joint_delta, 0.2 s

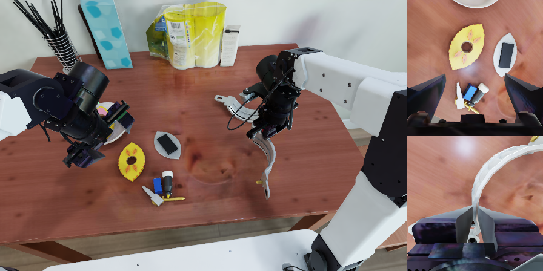R joints 8 102 79 -66 1 -20, 321 -250 107, 3 0 -100, -48 88 -1, 6. L joints -32 87 75 -58 -3 -70, 299 140 169, 31 -12 -94, 60 -74 29, 75. Camera -35 -37 623, 59 -6 -80, -11 -99 0

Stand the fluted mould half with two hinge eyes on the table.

R495505474517493484494 L500500500500500500499
